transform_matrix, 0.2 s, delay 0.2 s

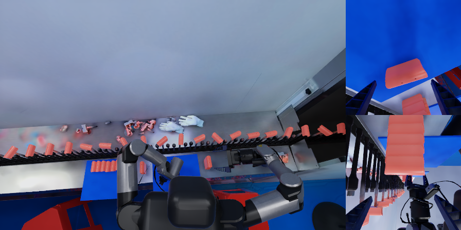R 302 -231 172, 0 85 -53, -100 -3 -5, 101. L 218 103 59, 2 26 -97, -89 44 10, 88. Camera 58 26 1291, 45 2 -89, 2 -100 -1
right matrix: 0.061 -0.998 0.002 0.302 -0.527 -0.031 0.849 -0.231 -0.847 -0.053 -0.528 0.172; gripper: 0.101
left matrix: -0.454 -0.891 0.022 0.218 -0.858 0.444 0.256 0.103 -0.238 0.098 -0.966 0.059; gripper: 0.088

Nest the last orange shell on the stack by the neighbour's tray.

right matrix: 0.060 -0.998 0.001 0.302 -0.527 -0.031 0.849 -0.231 -0.848 -0.052 -0.528 0.172; gripper: 0.102
left matrix: -0.755 -0.655 0.010 0.221 -0.644 0.745 0.176 0.109 -0.123 0.127 -0.984 0.057; gripper: 0.089
